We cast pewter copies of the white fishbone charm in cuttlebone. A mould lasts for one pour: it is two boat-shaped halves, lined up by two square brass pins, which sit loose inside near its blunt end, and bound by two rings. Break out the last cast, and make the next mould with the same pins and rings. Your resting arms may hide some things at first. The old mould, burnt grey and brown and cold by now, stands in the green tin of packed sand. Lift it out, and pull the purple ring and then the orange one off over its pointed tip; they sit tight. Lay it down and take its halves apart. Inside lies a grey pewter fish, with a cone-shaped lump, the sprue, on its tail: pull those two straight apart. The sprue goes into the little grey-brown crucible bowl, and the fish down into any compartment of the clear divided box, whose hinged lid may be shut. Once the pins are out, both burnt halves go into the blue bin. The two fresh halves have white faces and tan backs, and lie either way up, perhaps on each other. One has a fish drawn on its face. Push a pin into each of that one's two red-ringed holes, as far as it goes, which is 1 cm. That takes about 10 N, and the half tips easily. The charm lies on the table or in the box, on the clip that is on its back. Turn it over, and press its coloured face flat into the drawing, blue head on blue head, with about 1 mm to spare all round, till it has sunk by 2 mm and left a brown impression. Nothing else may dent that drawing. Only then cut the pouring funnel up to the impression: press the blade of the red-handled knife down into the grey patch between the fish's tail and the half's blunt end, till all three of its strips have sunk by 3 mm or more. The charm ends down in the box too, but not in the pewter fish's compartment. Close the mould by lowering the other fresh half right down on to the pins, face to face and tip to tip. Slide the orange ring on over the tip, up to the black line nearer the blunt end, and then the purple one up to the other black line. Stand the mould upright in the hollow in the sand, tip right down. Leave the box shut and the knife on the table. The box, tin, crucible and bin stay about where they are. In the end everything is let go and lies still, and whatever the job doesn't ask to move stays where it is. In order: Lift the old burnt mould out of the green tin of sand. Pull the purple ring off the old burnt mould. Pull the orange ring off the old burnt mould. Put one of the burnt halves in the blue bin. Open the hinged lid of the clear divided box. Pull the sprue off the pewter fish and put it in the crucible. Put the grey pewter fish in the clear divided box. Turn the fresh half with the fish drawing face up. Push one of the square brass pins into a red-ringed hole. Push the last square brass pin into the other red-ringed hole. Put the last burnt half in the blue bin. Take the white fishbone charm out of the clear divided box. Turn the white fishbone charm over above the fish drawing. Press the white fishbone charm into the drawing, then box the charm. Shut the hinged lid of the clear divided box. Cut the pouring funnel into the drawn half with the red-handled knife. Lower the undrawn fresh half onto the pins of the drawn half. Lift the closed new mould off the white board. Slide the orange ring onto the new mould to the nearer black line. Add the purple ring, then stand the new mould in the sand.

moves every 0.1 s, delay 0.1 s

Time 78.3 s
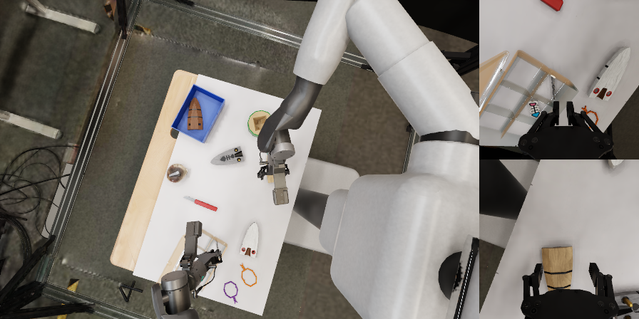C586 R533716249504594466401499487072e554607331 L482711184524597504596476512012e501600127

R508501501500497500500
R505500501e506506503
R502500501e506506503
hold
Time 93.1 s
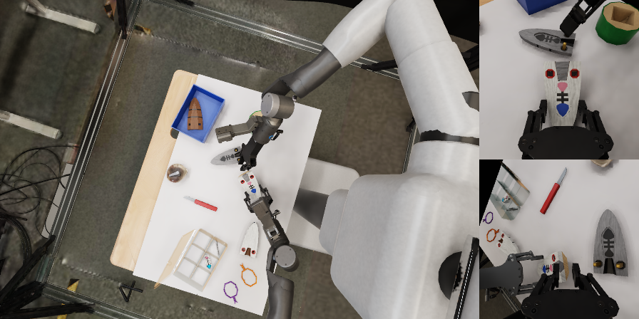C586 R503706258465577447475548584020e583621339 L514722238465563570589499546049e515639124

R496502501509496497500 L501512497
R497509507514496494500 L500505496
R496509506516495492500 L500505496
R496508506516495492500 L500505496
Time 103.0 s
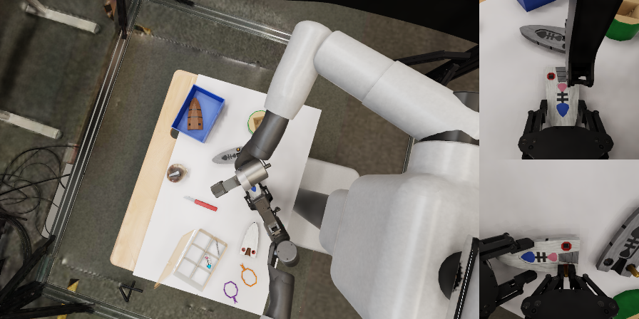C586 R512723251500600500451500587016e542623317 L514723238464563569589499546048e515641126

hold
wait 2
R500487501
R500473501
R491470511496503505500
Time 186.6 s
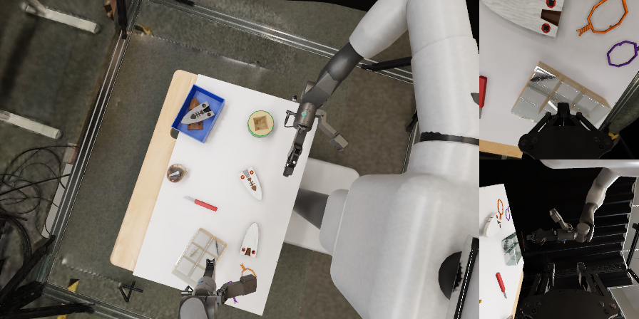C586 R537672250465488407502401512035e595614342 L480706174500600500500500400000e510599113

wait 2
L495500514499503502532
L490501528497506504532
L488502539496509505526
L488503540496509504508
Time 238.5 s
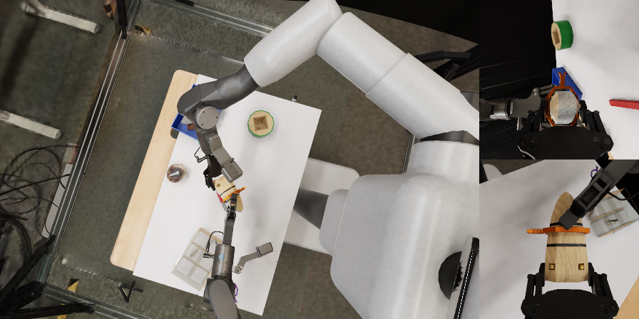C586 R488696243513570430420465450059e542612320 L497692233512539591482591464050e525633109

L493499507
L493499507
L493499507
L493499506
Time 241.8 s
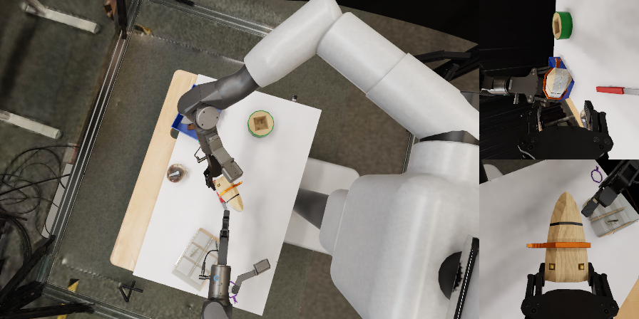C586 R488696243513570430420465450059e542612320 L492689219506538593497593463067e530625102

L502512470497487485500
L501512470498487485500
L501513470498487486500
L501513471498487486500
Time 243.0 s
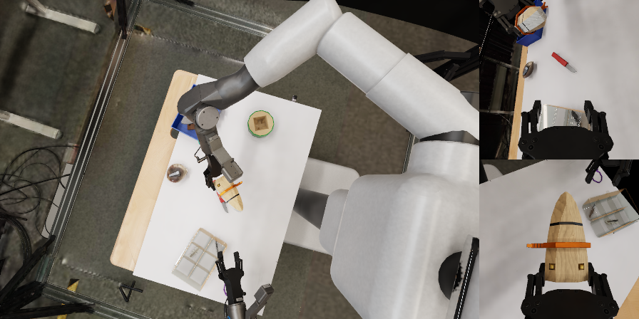C586 R488696243513570430420465450059e542612320 L493702184480549585571567479067e542608092

L501512470498487486500
L501512469498487486500
L502511470498487486500
L501511470498487486500
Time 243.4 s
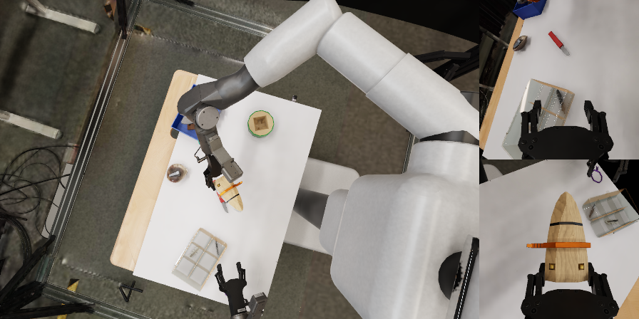C586 R488696243513570430420465450059e542612320 L493707173475555579586550493067e544604091

L501512469497487486500
L501512469497487486500
L501512469498487486500
L501512469498487486500
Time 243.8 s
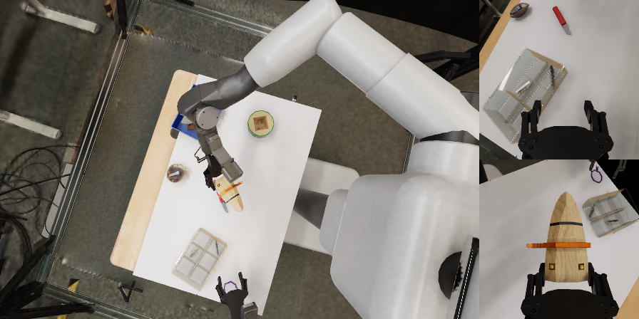C586 R488696243513570430420465450059e542612320 L493711162473562573595531509067e546601091

L501512469497487486500
L501510472498488487500
L500509476498490489500
L500508479498492491500
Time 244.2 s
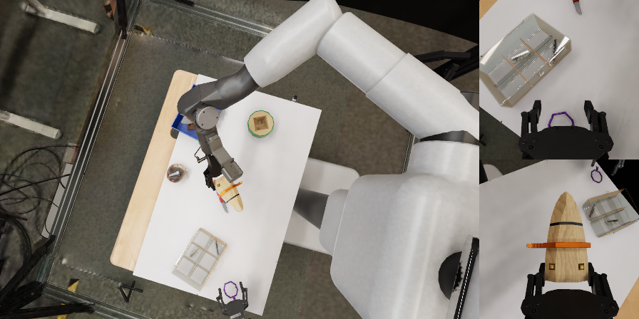C586 R488696243513570430420465450059e542612320 L493715152473568568596515523067e546599091

L500504487499496496500
L500503489499496497500
L500503490499495495500
L500504489499496495500
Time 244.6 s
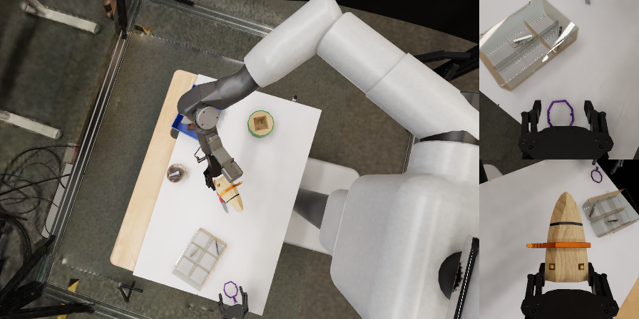C586 R488696243513570430420465450059e542612320 L494717147474572565595506531067e547599091

L499503490499497497500
L499502491499496497500
L500502492499496496500
L500503490499497496500
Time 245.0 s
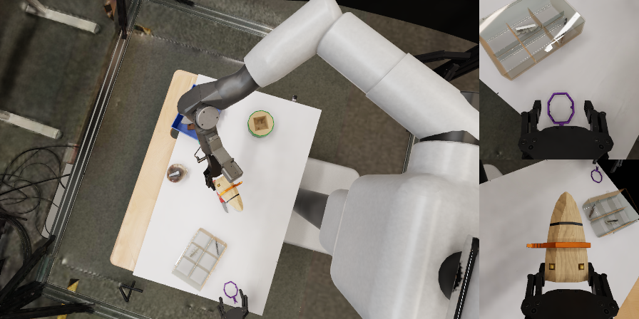C586 R488696243513570430420465450059e542612320 L494718144475573563593501535067e547599091

L499502493
L498500496
hold
hold
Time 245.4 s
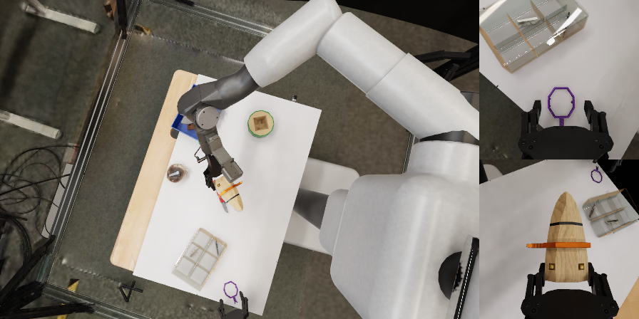C586 R488696243513570430420465450059e542612320 L494718143476574563593500537067e546599091

hold
L498507501
L498512502
L499515505
L501513507
L501510506
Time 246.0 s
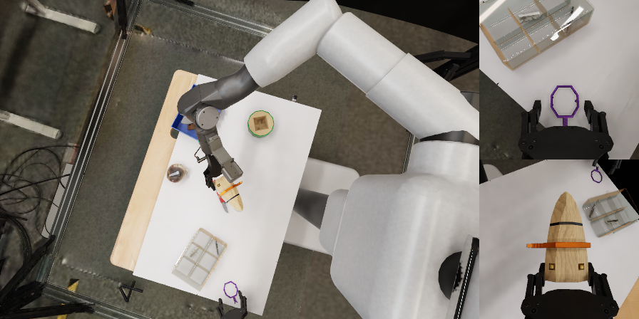C586 R488696243513570430420465450059e542612320 L493722142475575561593501537067e546602091

L501508506
L500509506
L501509507
L501509507
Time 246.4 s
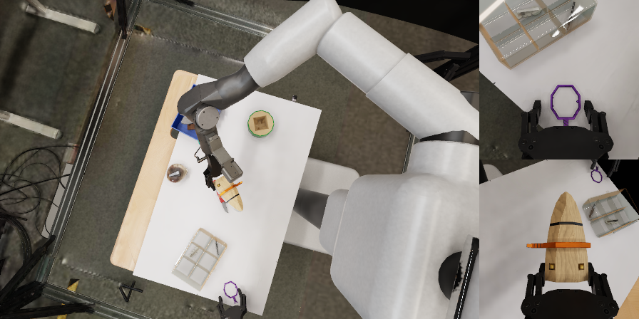C586 R488696243513570430420465450059e542612320 L492725143475575561593501537067e545604091

L501507506
L501505505501500500460
L501503505501500500460
L502502505501500500460
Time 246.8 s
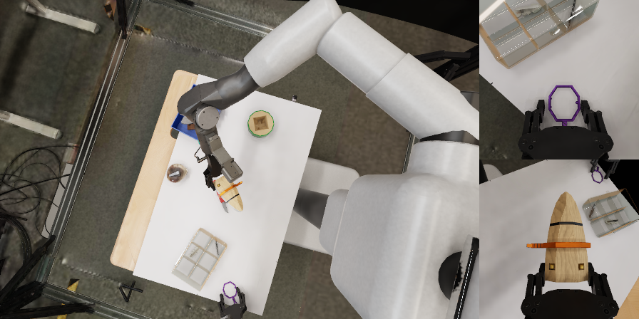C586 R488696243513570430420465450059e542612320 L492726143475575561593501537053e544606091

L502502506501500500460
L502502506501500500460
L502502505501500499460
L503502503
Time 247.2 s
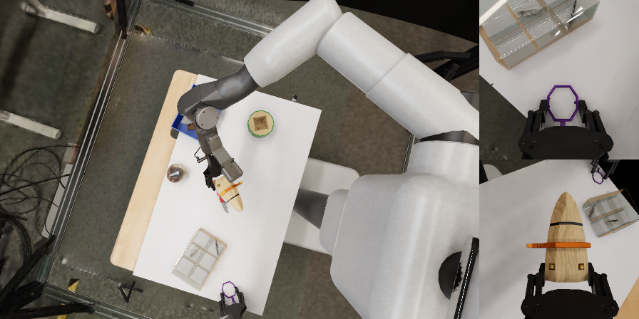C586 R488696243513570430420465450059e542612320 L492726143474574562593501538050e544606092

L503502502
L502502502
L502502502
L502502502
L502502502
L502502502
L502502502
L502485502
L502469502
L500466506500505507490
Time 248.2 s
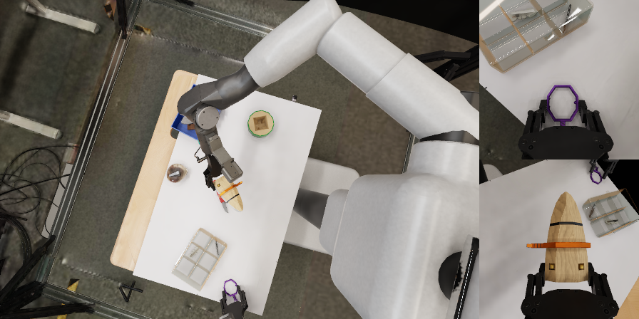C586 R488696243513570430420465450059e542612320 L494722146476574563593498537050e545604091

L499474512500510513490
L503482520501512514490
L504486519500512515490
L505487520501512515490
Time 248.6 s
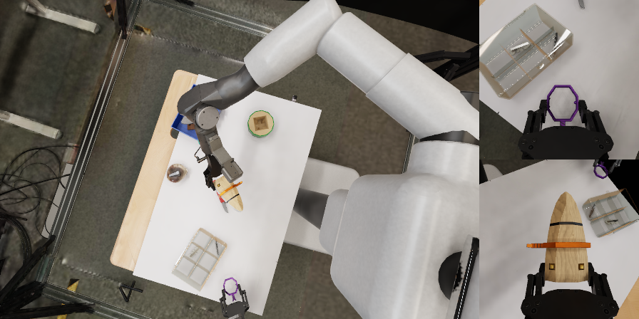C586 R488696243513570430420465450059e542612320 L495714154473568568596518521050e547599091

L504487519501512514490
L504488519501512514490
L504488521502513515490
L504488523502513515490
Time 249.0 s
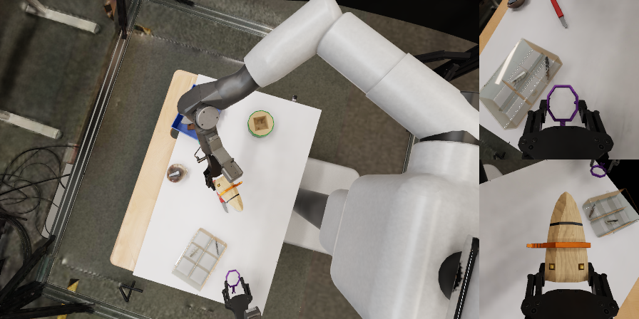C586 R488696243513570430420465450059e542612320 L497710161473562573594535505050e547599091

L504489526502512515490
L504488527503512514490
L504488526503513514490
L503488525502513515490
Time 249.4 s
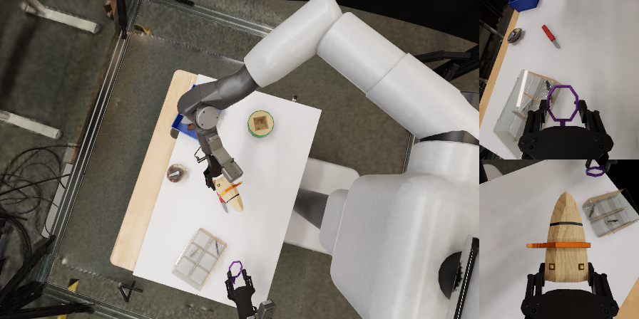C586 R488696243513570430420465450059e542612320 L500706171476554580582556487050e546601091

L503487526502513515490
L503487526502513515490
L503487526503513515490
L503487526503513515490
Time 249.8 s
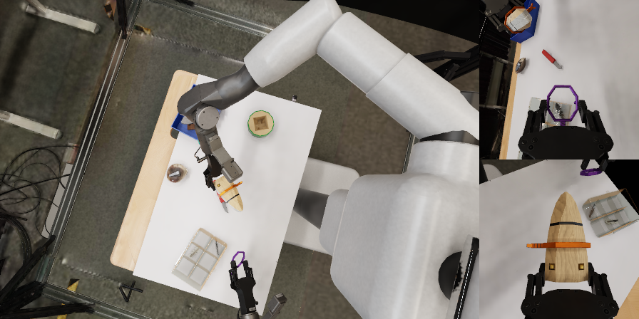C586 R488696243513570430420465450059e542612320 L502702181481548586564572474050e545604091

L503488526502513515490
L503487526502513515490
L503487526503513515490
L502487526503512515490
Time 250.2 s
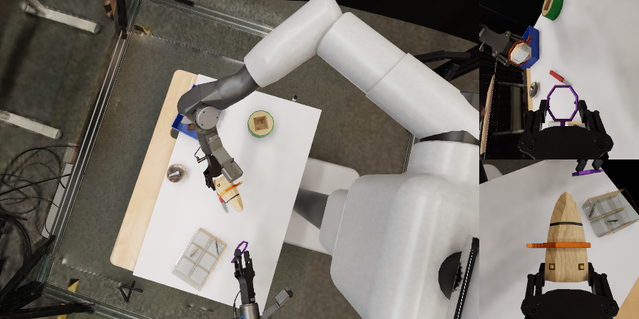C586 R488696243513570430420465450059e542612320 L504698189488543589544583466050e543607092

L502487526503512515490
L503486526503513515490
L504486526502513515490
L503486526502513515490
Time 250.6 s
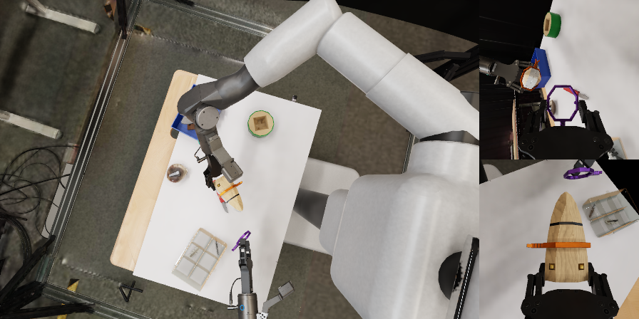C586 R488696243513570430420465450059e542612320 L507695199496539592519591462050e541611093

L504487526502513515490
L503488524502512514490
L502489521502511511490
L501490517502509509490
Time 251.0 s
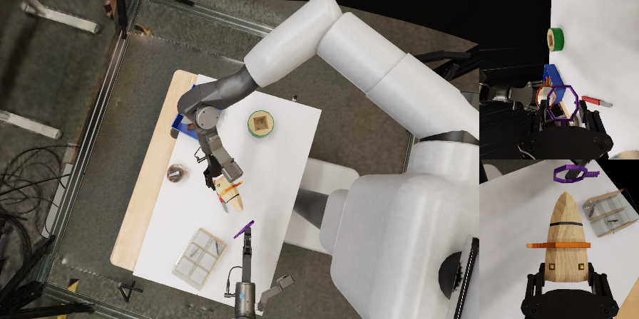C586 R488696243513570430420465450059e542612320 L509690209507538592491592463050e538615095

L499493514502505506490
L497496511501503504490
L497498509501502503490
L496498508501502502490
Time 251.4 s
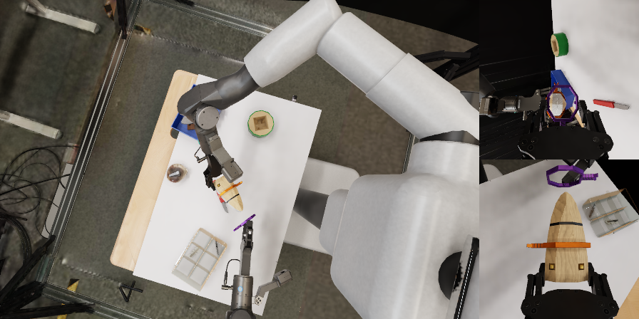C586 R488696243513570430420465450059e542612320 L509689214509537592483592465050e536618096

L496498508500502502490
L496498508500502503490
L497498507e500509502
L498498504e502507501
